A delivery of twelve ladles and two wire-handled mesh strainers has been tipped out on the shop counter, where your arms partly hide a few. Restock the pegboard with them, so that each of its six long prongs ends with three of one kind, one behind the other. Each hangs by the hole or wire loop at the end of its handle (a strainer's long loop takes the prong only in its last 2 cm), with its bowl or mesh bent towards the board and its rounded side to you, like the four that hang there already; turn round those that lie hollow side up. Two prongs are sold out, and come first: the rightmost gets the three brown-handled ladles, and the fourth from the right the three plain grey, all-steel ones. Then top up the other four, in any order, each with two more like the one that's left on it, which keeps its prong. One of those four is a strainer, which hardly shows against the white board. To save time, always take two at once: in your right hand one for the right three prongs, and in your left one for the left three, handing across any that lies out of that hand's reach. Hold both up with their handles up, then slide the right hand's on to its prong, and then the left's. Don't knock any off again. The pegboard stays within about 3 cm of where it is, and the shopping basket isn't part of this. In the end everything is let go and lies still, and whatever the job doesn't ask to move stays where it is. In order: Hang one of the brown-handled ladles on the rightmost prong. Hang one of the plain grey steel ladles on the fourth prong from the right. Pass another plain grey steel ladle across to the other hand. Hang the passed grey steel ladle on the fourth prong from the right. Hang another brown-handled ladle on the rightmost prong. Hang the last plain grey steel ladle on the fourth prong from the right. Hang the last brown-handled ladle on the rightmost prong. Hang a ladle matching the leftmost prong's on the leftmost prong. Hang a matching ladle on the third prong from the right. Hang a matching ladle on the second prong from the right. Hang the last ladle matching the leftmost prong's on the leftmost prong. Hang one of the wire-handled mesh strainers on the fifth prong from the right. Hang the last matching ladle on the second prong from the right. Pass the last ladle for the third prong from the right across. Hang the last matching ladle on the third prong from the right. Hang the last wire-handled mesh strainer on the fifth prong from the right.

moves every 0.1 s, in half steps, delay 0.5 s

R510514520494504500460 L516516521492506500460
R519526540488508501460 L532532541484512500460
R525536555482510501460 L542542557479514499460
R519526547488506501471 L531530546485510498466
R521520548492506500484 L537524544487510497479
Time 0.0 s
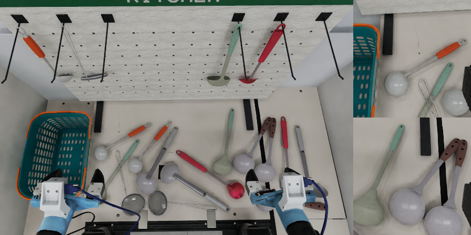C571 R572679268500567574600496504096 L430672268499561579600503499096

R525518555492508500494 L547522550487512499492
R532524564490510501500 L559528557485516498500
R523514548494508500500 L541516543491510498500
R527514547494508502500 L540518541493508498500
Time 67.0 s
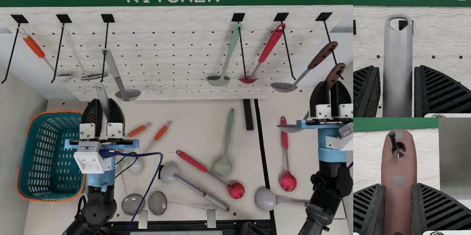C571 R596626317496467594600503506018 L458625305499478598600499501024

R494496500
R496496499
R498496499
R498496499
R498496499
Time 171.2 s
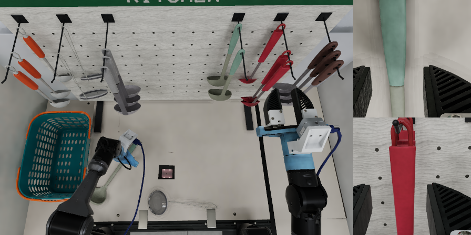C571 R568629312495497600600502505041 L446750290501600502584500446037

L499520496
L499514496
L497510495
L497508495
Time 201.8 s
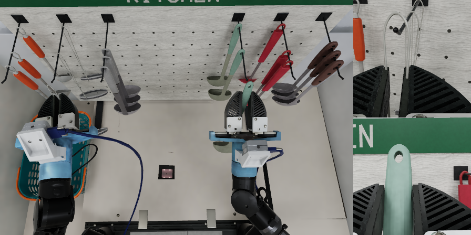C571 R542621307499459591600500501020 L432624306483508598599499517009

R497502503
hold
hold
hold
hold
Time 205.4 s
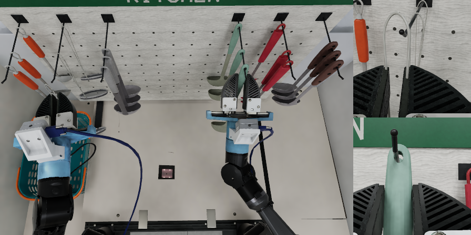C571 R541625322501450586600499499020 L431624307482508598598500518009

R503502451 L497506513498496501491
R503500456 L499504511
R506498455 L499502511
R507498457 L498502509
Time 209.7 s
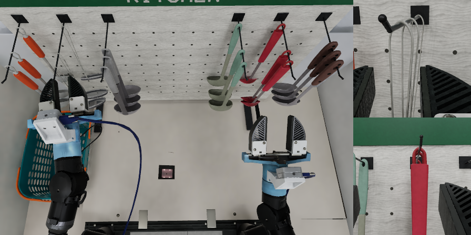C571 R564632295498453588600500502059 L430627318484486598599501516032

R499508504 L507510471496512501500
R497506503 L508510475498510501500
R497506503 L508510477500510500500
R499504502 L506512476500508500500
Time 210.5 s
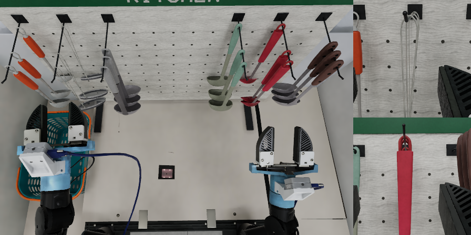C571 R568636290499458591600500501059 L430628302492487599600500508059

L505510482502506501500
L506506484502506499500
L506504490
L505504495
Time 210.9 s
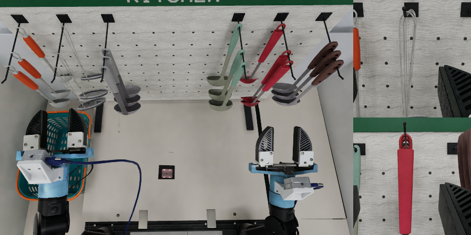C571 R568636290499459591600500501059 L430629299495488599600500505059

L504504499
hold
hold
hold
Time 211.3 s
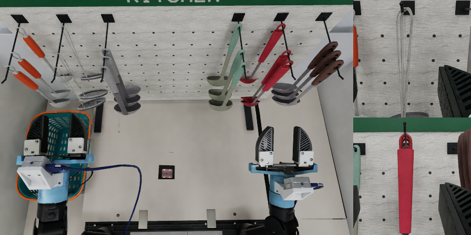C571 R568636290499459591600500501059 L431630296497487599600500503059

hold
hold
hold
hold
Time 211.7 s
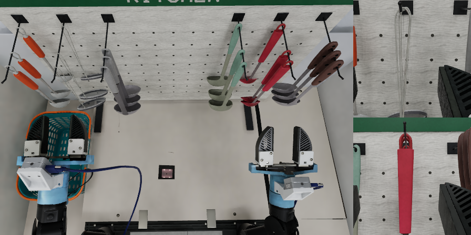C571 R568636290499459591600500501059 L431630296498487599600500502059

hold
hold
hold
hold
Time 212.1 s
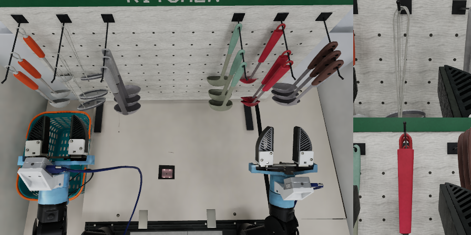C571 R568636290499459591600500501059 L431630296499487599600499501059

hold
hold
hold
hold
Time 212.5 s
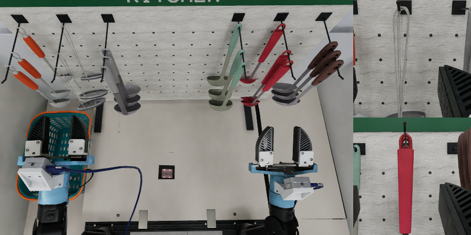C571 R568636290499459591600500501059 L431630296499487599600500501059

hold
hold
hold
hold
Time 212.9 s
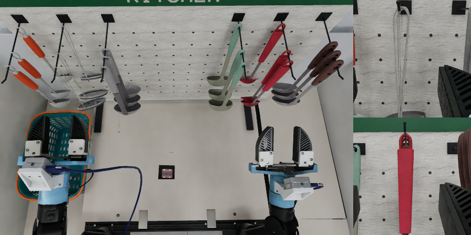C571 R568636290499459591600500501059 L431630296499487599600500501059

done
